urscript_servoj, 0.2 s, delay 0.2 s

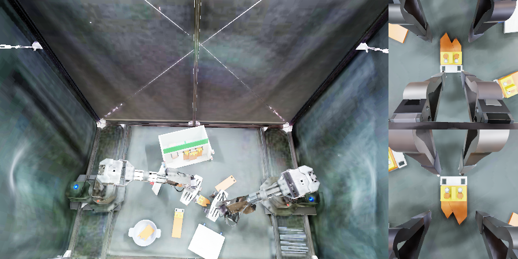R joints 17 7 36 -35 32 -106, -49 -83 52, 21 39 -90, 88 -48 -1, 59. L joints 1 23 2 -8 53 -146, -19 -19 56, -11 -19 -98, -87 49 0, 22. Camera -238 6 1242, 46 0 -89, 2 -100 2
servoj([0.2939, 0.1181, 0.6212, -0.6073, 0.5616, -1.8569]) # right
rq_move(6) # right
servoj([0.0140, 0.4078, 0.0392, -0.1473, 0.9302, -2.5463]) # left
rq_move(165) # left

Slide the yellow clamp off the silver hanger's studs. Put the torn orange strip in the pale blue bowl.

servoj([0.2980, 0.1456, 0.6216, -0.6014, 0.5560, -1.8649]) # right
rq_move(0) # right
servoj([0.0119, 0.4484, 0.0058, -0.1568, 0.8947, -2.5366]) # left
rq_move(172) # left
